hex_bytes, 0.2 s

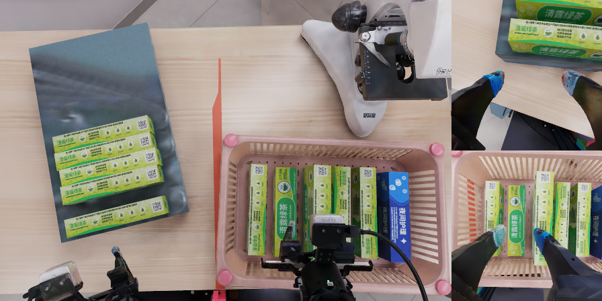R 143 571 -60, 2 82 57, 100 -1 -2, 41. L -239 596 -119, -24 73 64, 94 1 34, 80. Camera 714, 0 99 13, 100 0 0

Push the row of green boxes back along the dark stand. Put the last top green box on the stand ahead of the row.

7E28857E57DD7F58298F08108A882A7C07CC840237
